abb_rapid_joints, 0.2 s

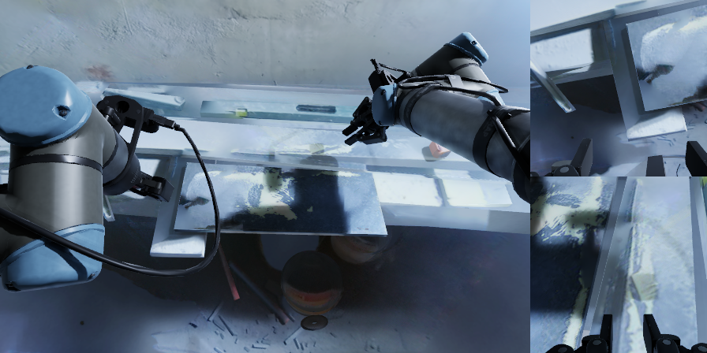R joints -82 -119 -96 -56 128 -88, 614 -177 833, -8 64 -77, 99 11 -2, 29. L joints -79 -58 -128 -67 94 24, 355 253 985, 28 11 -95, -20 -97 -17, 80. Camera 80 0 1477, 53 5 -85, 5 -100 -3
T_ROB_R: MoveAbsJ [-81.8,-118.6,-96.0,-55.6,128.4,-88.1], vmax, fine, tool0;
T_ROB_R: g_MoveTo 28.5;
T_ROB_L: MoveAbsJ [-78.9,-58.3,-127.9,-67.2,94.3,24.5], vmax, fine, tool0;
T_ROB_L: g_MoveTo 79.5;

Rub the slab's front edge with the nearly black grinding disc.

T_ROB_R: MoveAbsJ [-88.1,-117.5,-103.8,-56.5,137.6,-99.8], vmax, fine, tool0;
T_ROB_R: g_MoveTo 10.9;
T_ROB_L: MoveAbsJ [-91.0,-64.0,-134.3,-58.3,100.6,18.8], vmax, fine, tool0;
T_ROB_L: g_MoveTo 74.5;
